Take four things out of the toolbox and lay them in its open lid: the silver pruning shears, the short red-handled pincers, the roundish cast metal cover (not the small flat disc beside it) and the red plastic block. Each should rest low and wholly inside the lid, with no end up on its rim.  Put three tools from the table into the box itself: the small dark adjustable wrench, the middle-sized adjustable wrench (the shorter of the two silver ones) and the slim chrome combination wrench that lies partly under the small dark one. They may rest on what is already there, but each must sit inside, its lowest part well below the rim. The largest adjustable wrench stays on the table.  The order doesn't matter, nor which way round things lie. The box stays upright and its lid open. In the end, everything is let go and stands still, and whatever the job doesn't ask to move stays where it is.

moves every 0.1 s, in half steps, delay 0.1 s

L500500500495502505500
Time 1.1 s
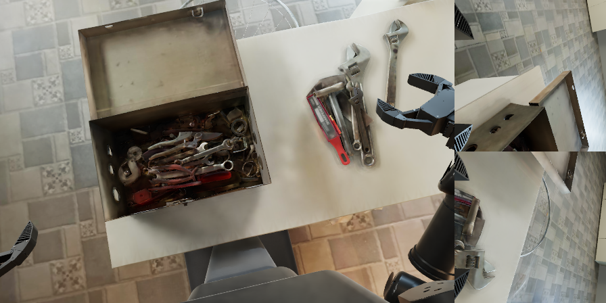C582 R591648312450557566581502559094e595638198 L386646241512556582598505482095e440628136

L500500500492506511500
L512502504485516522500
L519506507475522531500e440448465
L546506519471530532493e422438468
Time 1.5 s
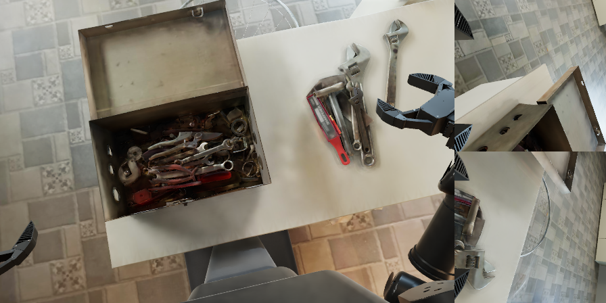C582 R591648312450557566581502559094e595638198 L386646241510564576596515475095e435625134

L567512524469534532493
L594512536470538528492
L611514544470540526495
L618512548471544522494
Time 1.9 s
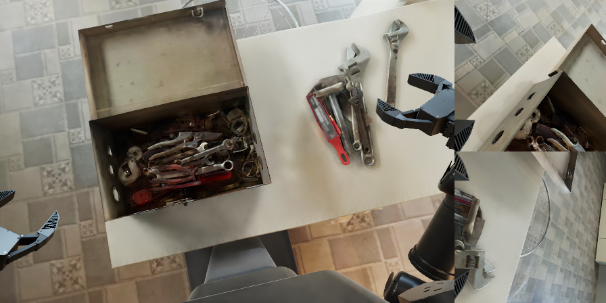C582 R591648312450557566581502559094e595638198 L400648247509581557582527449087e415613136

L620512548471546520500
L614510551471546520494
L614508549471548516500
L608504552471548516495e448444735
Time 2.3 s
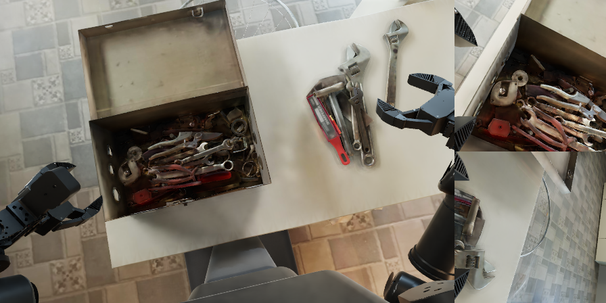C582 R591648312450557566581502559094e595638198 L424651256513592536559522422082e387601163

L615508557467554519500e485454755
L626516563460560525495e513448783
L635522570457568530500e545434806
L637534574454572540494e577418818
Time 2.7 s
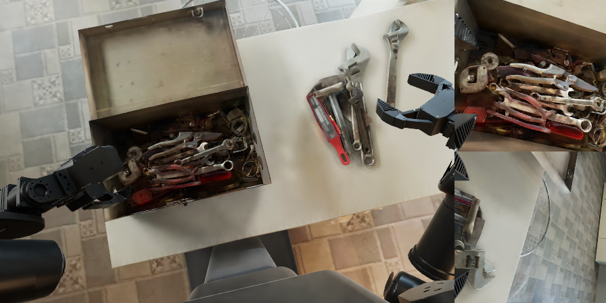C582 R591648312450557566581502559094e595638198 L441653263521595522543511410077e385600191

L628542579452572550495e612406815
L612552579455568558494e644400792
L594558578461558561500e668406747
L567552570472542551495e657428668
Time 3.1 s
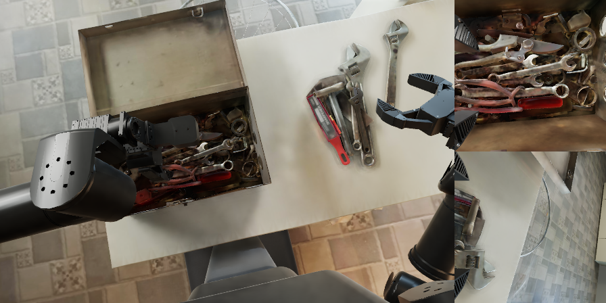C582 R591648312450557566581502559094e595638198 L470663274503599486503486401070e402595232

L547538551482522528500
L530526527486510512500
L522516515493506507500
L507508507
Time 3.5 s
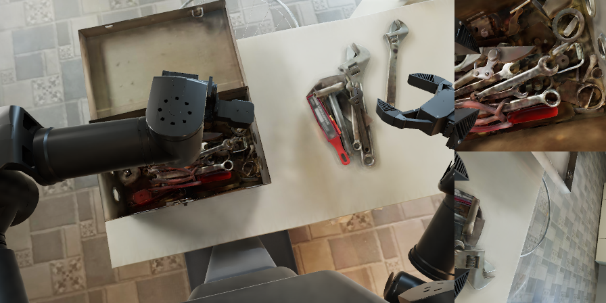C582 R591648312450557566581502559094e595638198 L477668281488597478494477403067e422588251

hold
hold
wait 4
L498508502
L495516505
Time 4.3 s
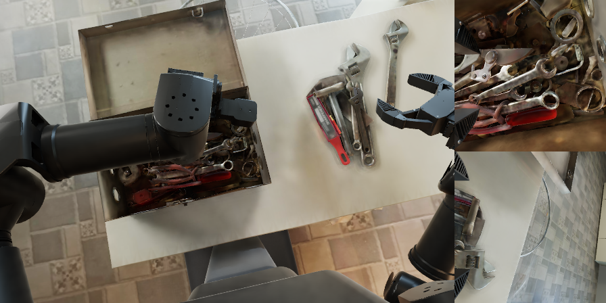C582 R591648312450557566581502559094e595638198 L477669281487597477494476403067e424589251

L492536513
L488554516500498500500
L488556510
L492550503
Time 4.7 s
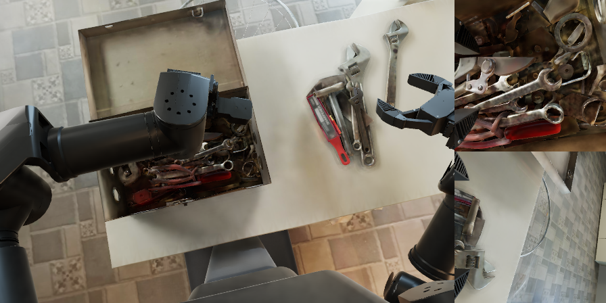C582 R591648312450557566581502559094e595638198 L475678284488597477495476403067e425592251

L496538497
L497530493
L499518496
L499512496
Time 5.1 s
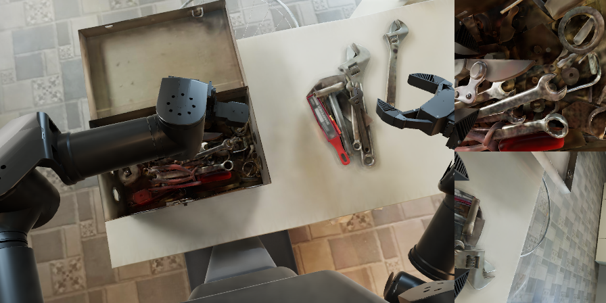C582 R591648312450557566581502559094e595638198 L475683284488596477495476403067e425596250

L500506500502498500460
L500502500502498500460
L500500500500500500460
L500502500500500500460
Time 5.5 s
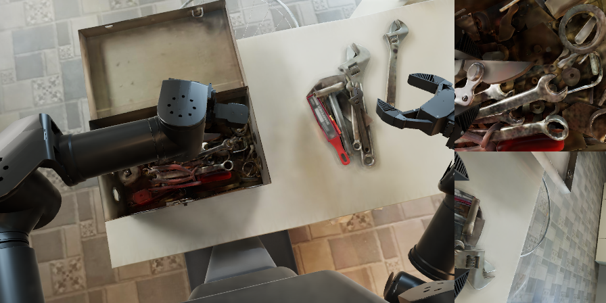C582 R591648312450557566581502559094e595638198 L474684283488597477496476403054e425597249

L500502500500500500460
L500500500500500500460
L500494500
L500488500
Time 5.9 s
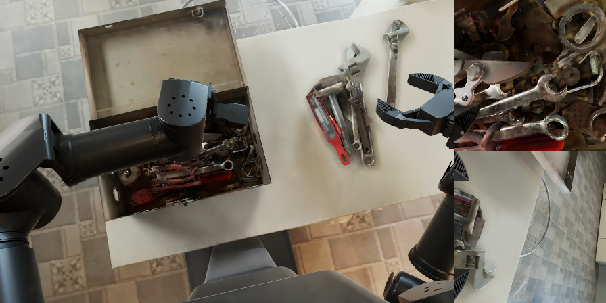C582 R591648312450557566581502559094e595638198 L474684283488596477495476403054e425596250

L500462502
L500438502
L501436506
L503444507
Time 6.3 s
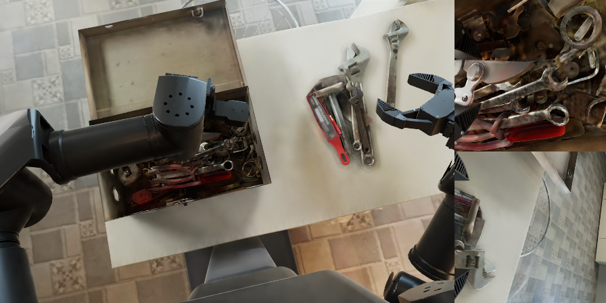C582 R591648312450557566581502559094e595638198 L474675283487596476495476403054e423592250

L501468504
L501488504
hold
hold
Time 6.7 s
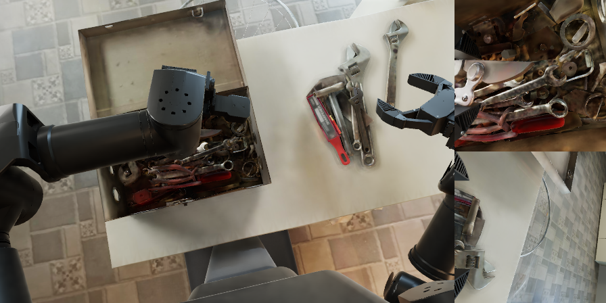C582 R591648312450557566581502559094e595638198 L474671283487596477495476403054e423588251

L503484507504500499490
L505472511508500499490
L508446527518500503490
L512426542524500503490
L515428565524502501490
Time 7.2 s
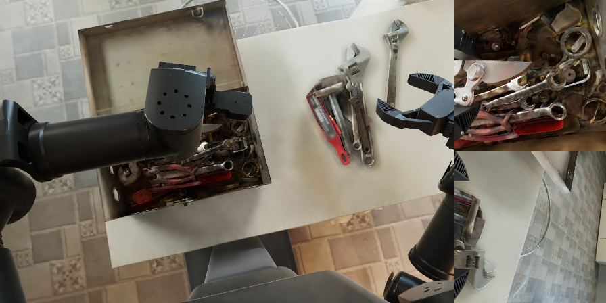C582 R591648312450557566581502559094e595638198 L475663287487598485496484401054e423585252

L513440581524502501490
L506464600522500503490e530468514
L504482614520500503490e538482516
L498502613518498503490
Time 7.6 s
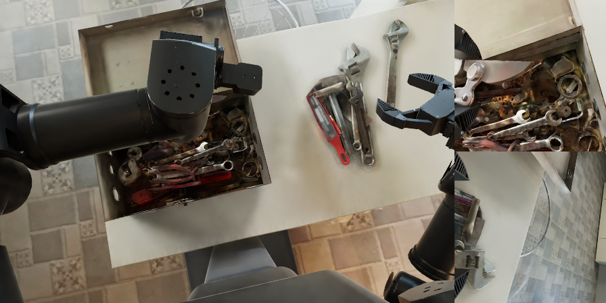C582 R591648312450557566581502559094e595638198 L478653304486599500495500400054e427578255

L499516607516498502490
L501538587514500502490
L502552573516500502490
L501570551514498502490
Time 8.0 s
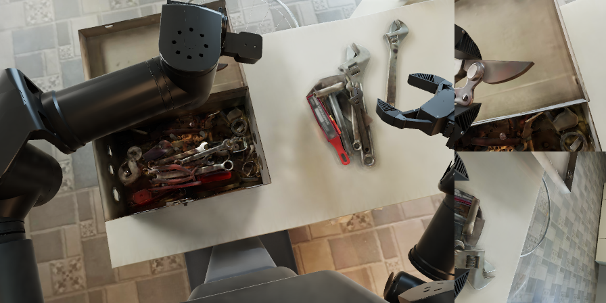C582 R591648312450557566581502559094e595638198 L478659327484598514495513401054e436583257

L503580537514498502490
L501562518508500501490e518552490
L502540502e509538491
L502522500
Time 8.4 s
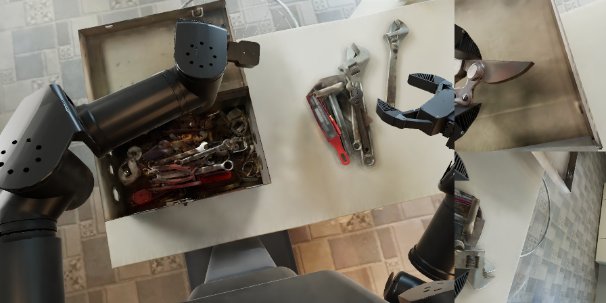C582 R591648312450557566581502559094e595638198 L477671331483596520496519402054e441591256

L504514501
L504506503500500500514
L502502500500500500513
L502500500500502500511
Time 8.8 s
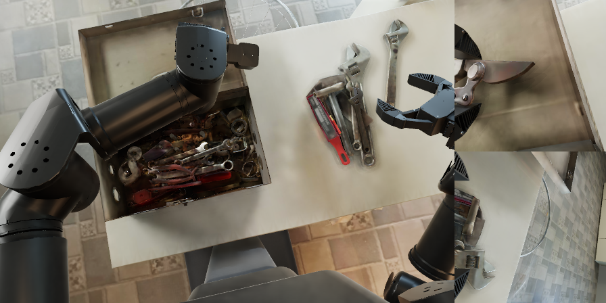C582 R591648312450557566581502559094e595638198 L478673332483597520496519402061e442593255

L502500500500502500505
hold
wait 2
L503484496
L505468493
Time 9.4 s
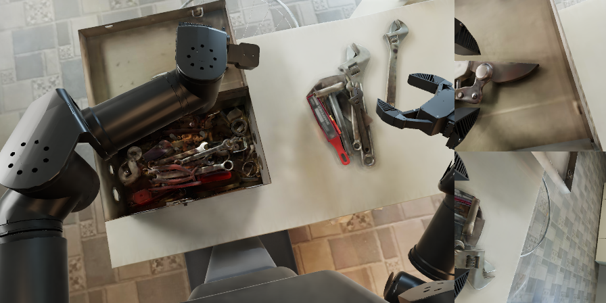C582 R591648312450557566581502559094e595638198 L478672331483597519495519402065e441591256

L503432490500498498496
L502406486497498495500
L489414462495498493490
L477438438495496491492
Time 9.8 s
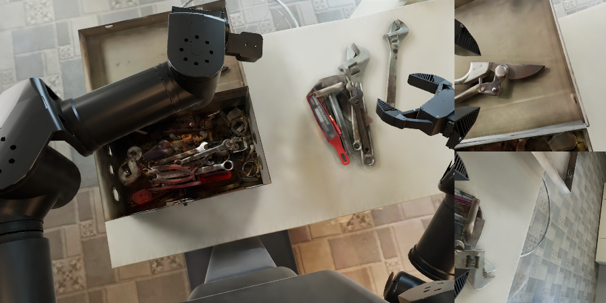C582 R591648312450557566581502559094e595638198 L478656326485597517497517401061e433586255

L465472404493496491488e413498471
L462490385493498491491
L462504375491498491487
L460506375491498493491
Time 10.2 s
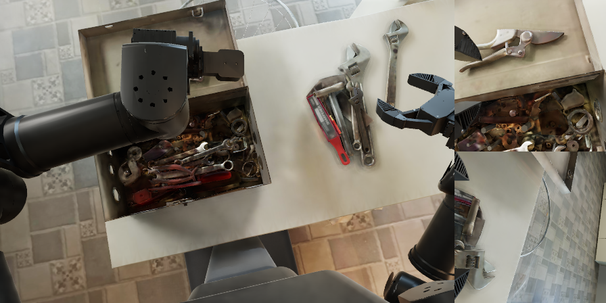C582 R591648312450557566581502559094e595638198 L470653308490599512502512401049e418584250

L461514381491498493488
L462526385491498493491
L465546394491498493488
L468560400491498493492
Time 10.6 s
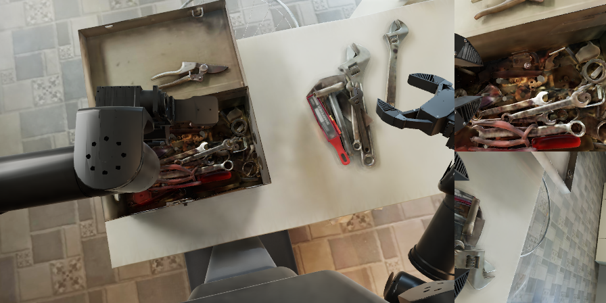C582 R591648312450557566581502559094e595638198 L461656285495600506504507400036e403587238

L474564413491498495491
L478560426491498495494
L485544449495498495494
L491528466
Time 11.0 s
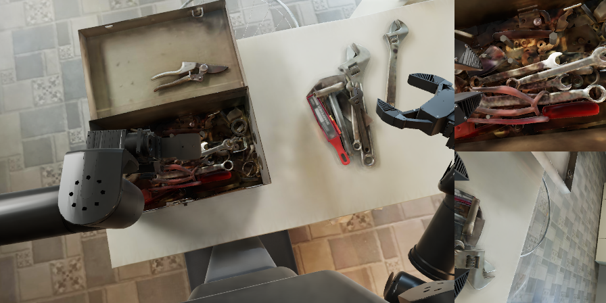C582 R591648312450557566581502559094e595638198 L456668269499600501506501400027e395594227

L498512486
L499506494
hold
hold
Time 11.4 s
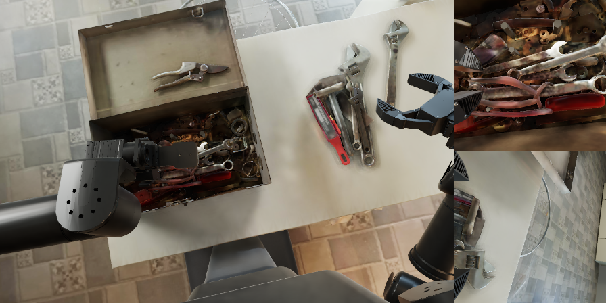C582 R591648312450557566581502559094e595638198 L455670266500600501506501400024e394597224

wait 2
L500514500498498500500
L500526502
L501540504
L502550502
L500542500
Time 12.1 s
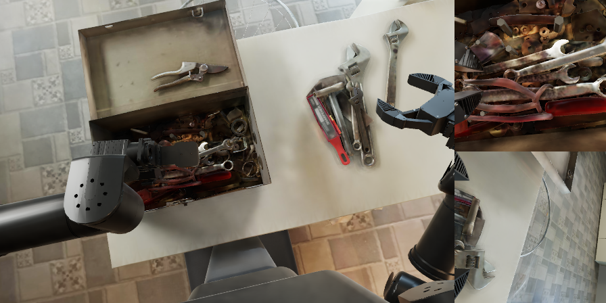C582 R591648312450557566581502559094e595638198 L455676267500600500507500400024e395599223

L500530498
L502518500
L502512500
L502504502500498500476
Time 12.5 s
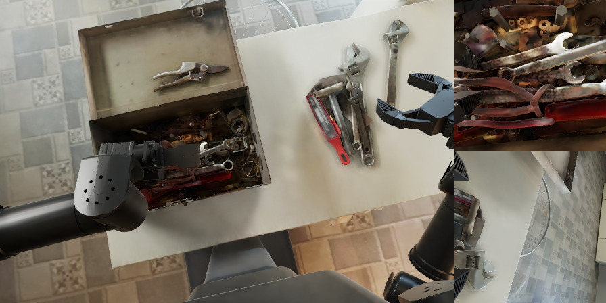C582 R591648312450557566581502559094e595638198 L455682266500600500507500400024e396603222

L502500502500498500476e503512494
L502500500500500500485e503510494
L502502498500500500493
L500500498500500500493
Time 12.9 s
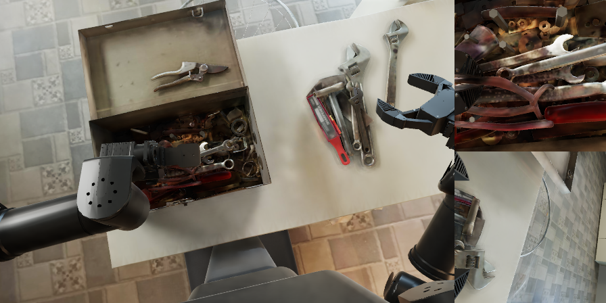C582 R591648312450557566581502559094e595638198 L455682267500600500508500400008e396604221

L500500500500500500493
L498500500
L496500499
L490498501
L485496504
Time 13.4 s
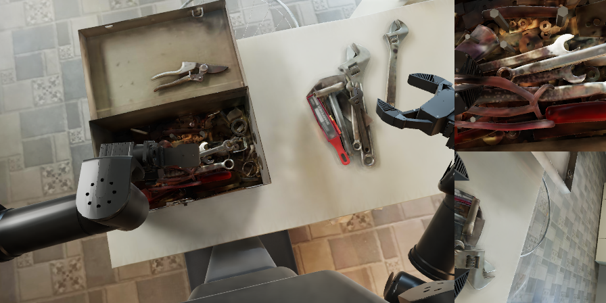C582 R591648312450557566581502559094e595638198 L454682267500600500508500400008e395604221

L486494510
L488492516
L489464517
L492436515
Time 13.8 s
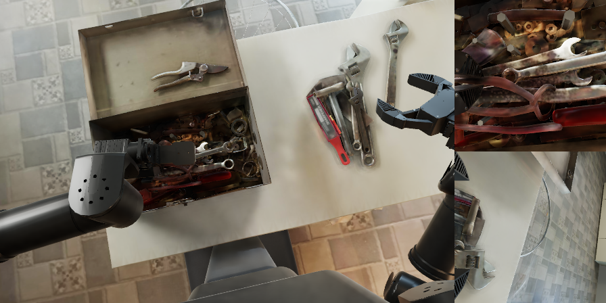C582 R591648312450557566581502559094e595638198 L451679268500600499508499400008e394602220

L498432512
L499442508e493480505
L499468504e498494500
L499488506
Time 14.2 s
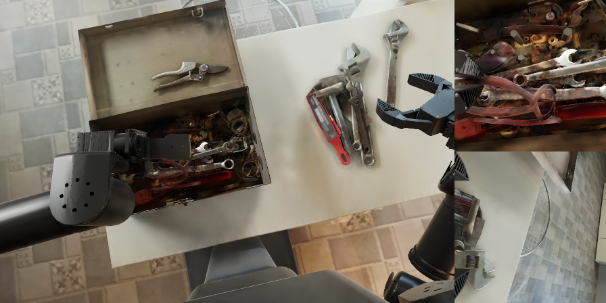C582 R591648312450557566581502559094e595638198 L451669269500600500507500400008e393597221

hold
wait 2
L499486510500498498493
L497474520502496498493
L493444548505492497493
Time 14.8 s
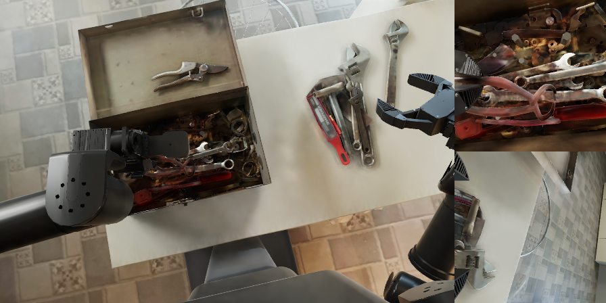C582 R591648312450557566581502559094e595638198 L451667270501600500508500400008e393597222

L492422566505488495493
L489422591509486495493
L486434599507488495493
L482458613505488495493
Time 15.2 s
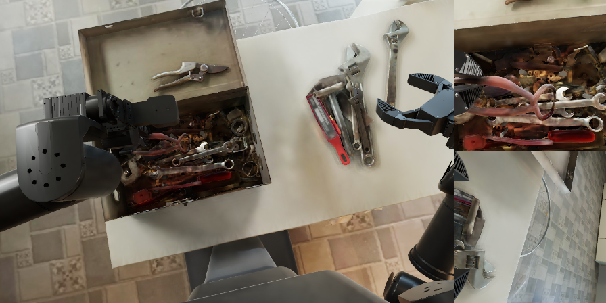C582 R591648312450557566581502559094e595638198 L449652287504600503517503402008e395591228

L480474622507490497493
L478492622505490497493e538486548
L478502622503490496493e543488549
L477516614503490496493
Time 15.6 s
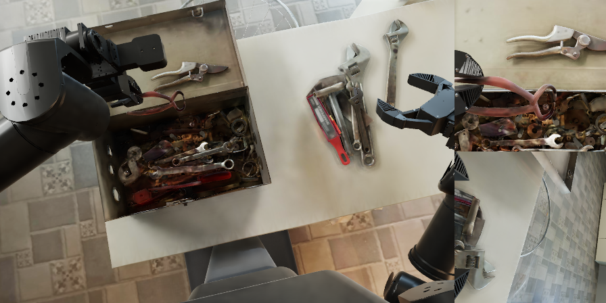C582 R591648312450557566581502559094e595638198 L445650308506600506523505403008e401590235

L481530602503490496493
L483548590503490496493
L486562581503490496493
L485568573501490494493
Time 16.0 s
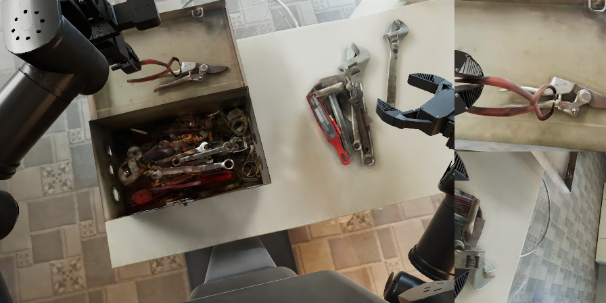C582 R591648312450557566581502559094e595638198 L441659332508599510529507405008e414591245

L488568569501492494493
L490552541500494498493
L496538514
L499524504
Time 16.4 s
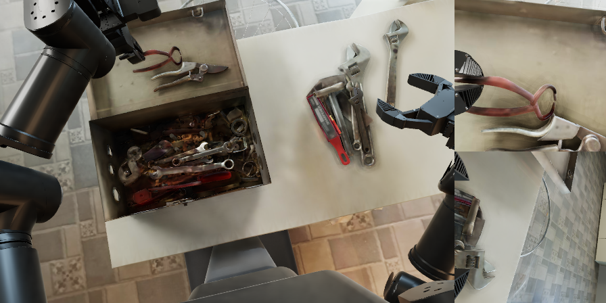C582 R591648312450557566581502559094e595638198 L439669341510599511532507406008e425594250

L504514501
L504506501500498498514
L504500501500500498513
L504500501500500500510
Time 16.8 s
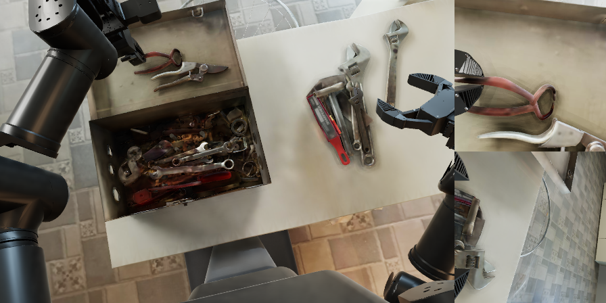C582 R591648312450557566581502559094e595638198 L439671341510599511533507406013e427595251

hold
hold
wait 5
L498484498
L497468495
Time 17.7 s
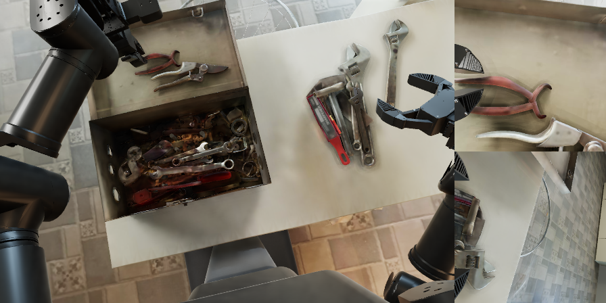C582 R591648312450557566581502559094e595638198 L440671341510599511533507406019e426594250

L495452479500518502500
L496446461499534506500
L498456445497548508508
L505464436497558508508
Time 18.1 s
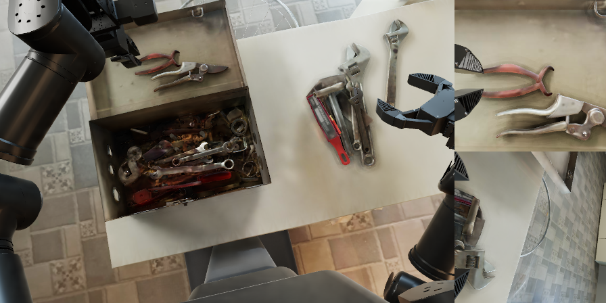C582 R591648312450557566581502559094e595638198 L439661333509599507512506401021e415591246

L500470431497560508510
L500470431495560507507
L502472428495560507508
L501474423495560505506
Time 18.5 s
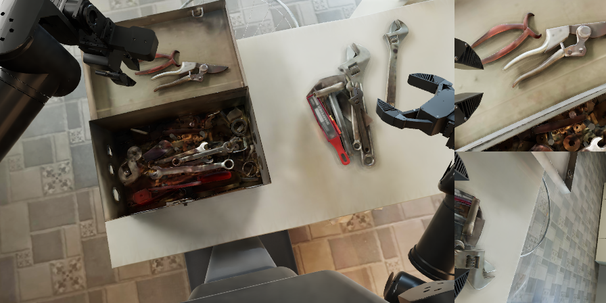C582 R591648312450557566581502559094e595638198 L440656318506600500468502405031e404588238

L501482409493560503508
L502486399492560503506
L504494387492562501509
L505496382492560499506
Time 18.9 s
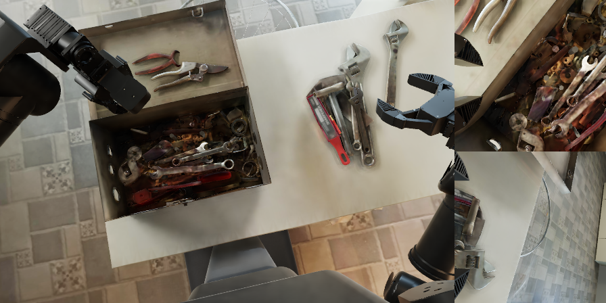C582 R591648312450557566581502559094e595638198 L441653298502600493429496429040e395586230

L503508381490558499508
L505520383490560499506
L504540389488558498508
L505552398488558496506
